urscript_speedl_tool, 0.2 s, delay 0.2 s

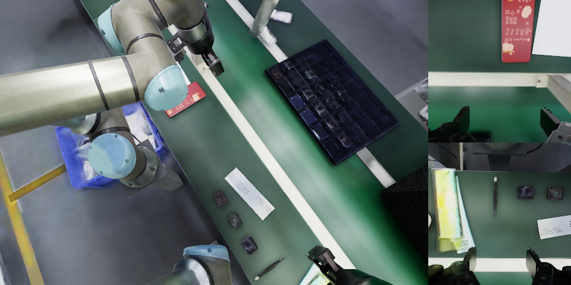R 252 540 -160, 0 100 0, -54 0 84, 66. L -13 550 409, 19 97 16, -55 -3 83, 88. Camera 765, 0 96 27, 100 0 0

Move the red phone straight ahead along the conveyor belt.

speedl(in_tool([0.000, 0.000, 0.000, 0.00, 0.00, 0.00]), a=5) # right
rq_move(62) # right
speedl(in_tool([0.149, 0.043, 0.162, 0.05, 0.25, -0.01]), a=5) # left
rq_move(0) # left
